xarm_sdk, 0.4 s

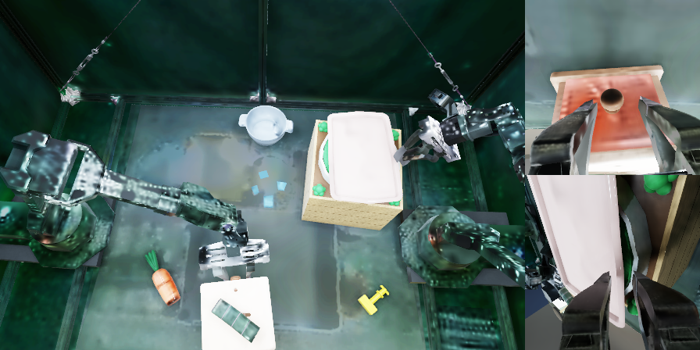R 151 -321 216, -2 70 -72, 2 -72 -70, 22. L -110 31 69, -38 -8 -92, 17 -99 1, 42. Camera -232 -27 927, 41 2 -91, 5 -100 1
right.set_servo_cartesian([151.4, -321.4, 216.0, -135.8, -0.1, 1.4])
right.set_gripper_position(290)
left.set_servo_cartesian([-110.3, 31.3, 68.5, 179.2, 22.8, 9.3])
left.set_gripper_position(562)

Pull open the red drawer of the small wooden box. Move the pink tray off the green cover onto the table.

right.set_servo_cartesian([150.5, -317.7, 211.8, -135.6, 0.2, 1.4])
right.set_gripper_position(279)
left.set_servo_cartesian([-110.5, 36.9, 57.9, 180.5, 22.4, 9.2])
left.set_gripper_position(494)
